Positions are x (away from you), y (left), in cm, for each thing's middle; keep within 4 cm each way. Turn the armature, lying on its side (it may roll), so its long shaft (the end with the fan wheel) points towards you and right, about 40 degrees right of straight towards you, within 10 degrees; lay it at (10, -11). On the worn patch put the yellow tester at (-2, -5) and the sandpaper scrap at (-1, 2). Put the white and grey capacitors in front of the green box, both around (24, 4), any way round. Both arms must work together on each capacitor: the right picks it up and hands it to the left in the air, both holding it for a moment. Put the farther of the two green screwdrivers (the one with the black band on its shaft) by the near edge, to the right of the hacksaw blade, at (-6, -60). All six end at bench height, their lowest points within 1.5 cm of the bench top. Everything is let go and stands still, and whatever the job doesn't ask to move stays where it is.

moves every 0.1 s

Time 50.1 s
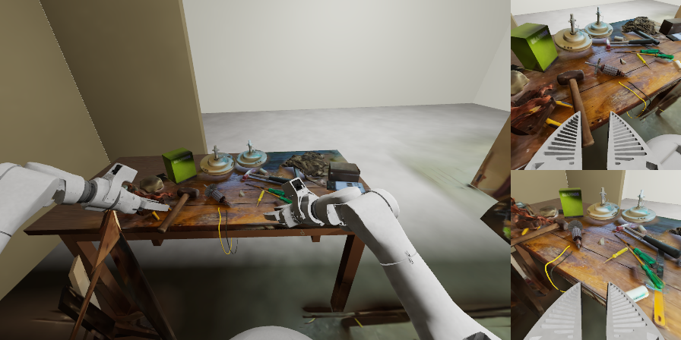C530 R509631395453559565580498560042e565603269 L409618402533573560588499453047e385565264 E500530

B522506497
B522506497
B522506497
B522506497
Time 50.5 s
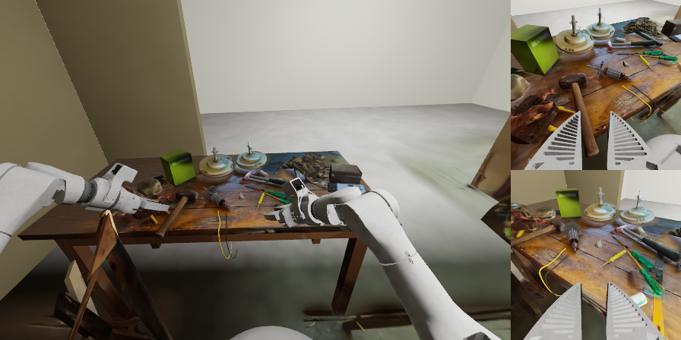C530 R511630396453559566581498559042e566602269 L411617403534573560588499452047e386564265 E500530

B521506497
B521505496
B521505496
B521505497
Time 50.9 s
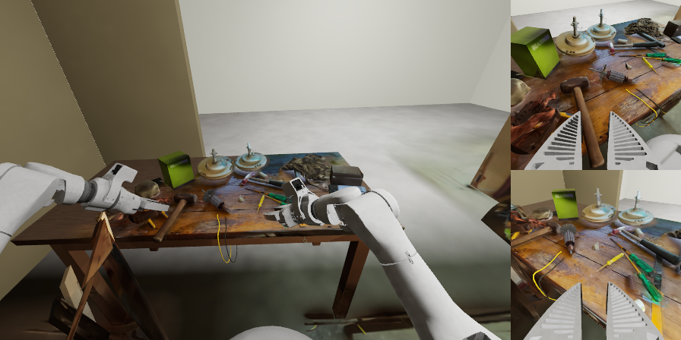C530 R509635394453559565580498560042e565608268 L409622401533573560588499453047e385569262 E500530

B522506497
B522506497
B522506497
B522506497
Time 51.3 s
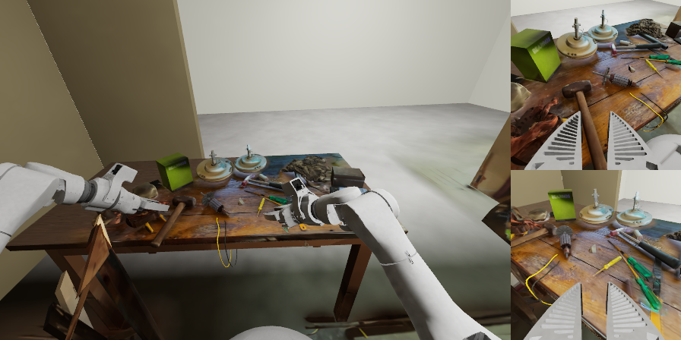C529 R509632397454559566581498559042e564604270 L409619404534573560588499452047e384566266 E500530

B522506497
B521506497
B521506497
B521505497
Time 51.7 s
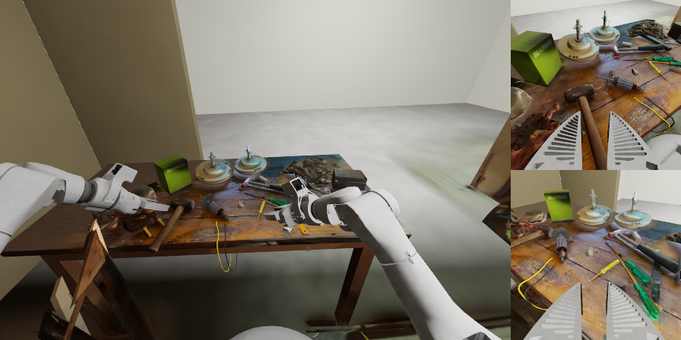C530 R506629394454559566581498559042e561601267 L407615402534573560587499452047e381563264 E500530

B521505497
B522505496
B522506497
B522506497
